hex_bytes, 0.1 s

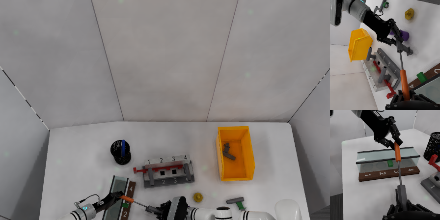R -26 1300 241, -67 71 21, 30 1 95, 18. L -180 1243 291, 62 58 52, -43 81 -38, 15. Camera 1359, 0 88 48, 100 0 0

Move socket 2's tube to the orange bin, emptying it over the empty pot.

800800800800800800FFF83E801830800800800FFF
